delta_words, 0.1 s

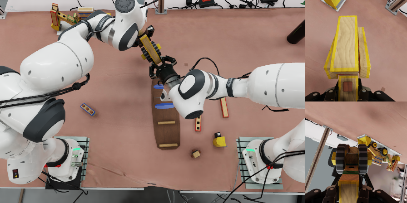R -4 755 463, -39 32 86, -84 25 -48, 32. L -63 804 595, 12 95 28, 85 -24 47, 32. Camera 1057, -2 95 31, 100 3 0

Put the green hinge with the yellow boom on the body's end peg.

R right 1 down 2 away 13 tipaway 1 cw 1 close 32 L right 15 up 3 near 16 tipnear 1 cw 1 tipright 1 close 32
